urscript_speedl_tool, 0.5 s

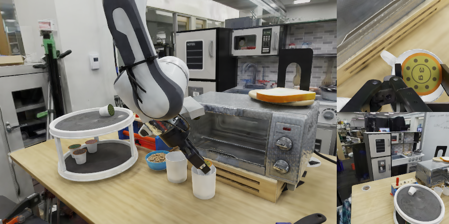R 84 336 589, 59 80 9, 15 0 -99, 50. Camera 433, -2 28 96, 100 5 0

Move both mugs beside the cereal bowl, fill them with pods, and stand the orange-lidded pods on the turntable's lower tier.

speedl(in_tool([0.001, -0.001, 0.001, 0.00, 0.00, 0.00]), a=5)
rq_move(76)
